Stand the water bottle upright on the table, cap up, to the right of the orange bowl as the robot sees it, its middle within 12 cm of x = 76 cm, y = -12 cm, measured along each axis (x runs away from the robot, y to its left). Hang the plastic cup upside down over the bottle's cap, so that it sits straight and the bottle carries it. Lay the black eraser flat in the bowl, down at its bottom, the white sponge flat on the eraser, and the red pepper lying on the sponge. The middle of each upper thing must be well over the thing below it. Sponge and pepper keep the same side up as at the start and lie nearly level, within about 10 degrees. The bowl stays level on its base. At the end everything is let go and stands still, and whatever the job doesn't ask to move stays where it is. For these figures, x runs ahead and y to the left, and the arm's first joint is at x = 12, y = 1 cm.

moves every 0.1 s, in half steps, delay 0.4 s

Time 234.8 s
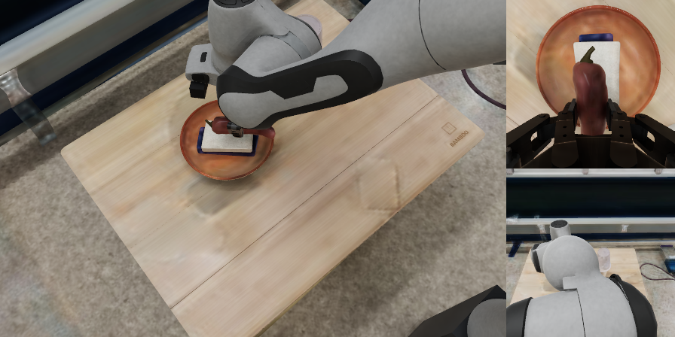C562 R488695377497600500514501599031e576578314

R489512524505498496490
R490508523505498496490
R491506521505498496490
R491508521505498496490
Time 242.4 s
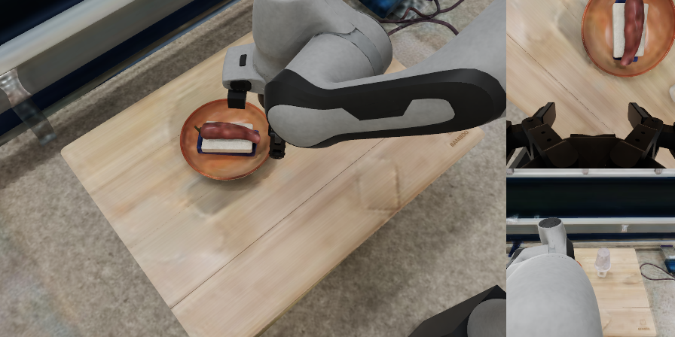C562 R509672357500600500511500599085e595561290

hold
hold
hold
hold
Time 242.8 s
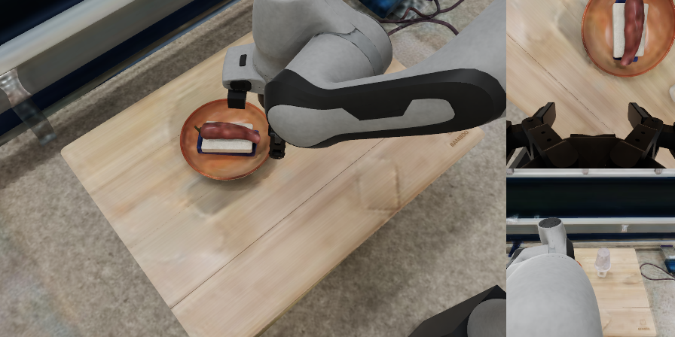C562 R509672357500600500511500599085e595561290

done
